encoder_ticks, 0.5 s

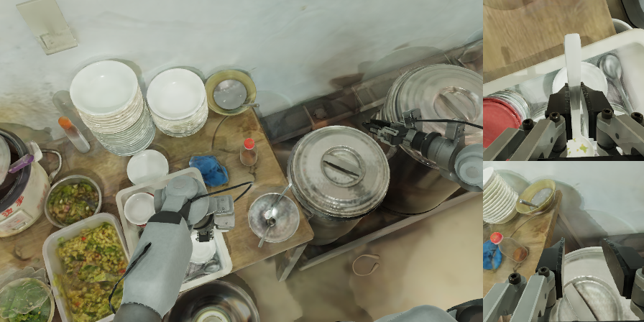R joints -148 9 118 118 117 -27 11, 530 -345 228, 81 31 -50, 12 -92 -37, 36. L joints 103 58 -66 -98 -51 12 63, 457 166 153, 1 -9 -100, -93 37 -4, 9. Camera 162 212 1280, 36 -17 -92, -42 -91 0
360,2154,3391,3386,3382,1739,2176,36,3222,2703,1296,932,1467,2180,2766,9

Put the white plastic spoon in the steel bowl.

360,2154,3391,3386,3382,1739,2176,37,3291,2844,1166,947,1252,2407,2646,0
